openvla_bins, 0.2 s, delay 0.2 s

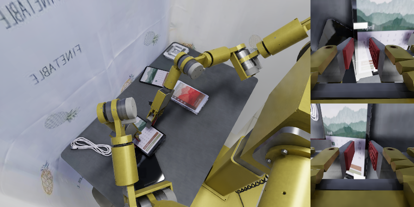R -22 98 929, -36 78 51, 50 -30 81, 26. L -91 178 874, 18 43 88, 59 -77 26, 26. Camera 876, 0 -54 -84

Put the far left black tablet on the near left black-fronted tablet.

128 130 127 128 127 128 74 128 130 126 128 127 127 74
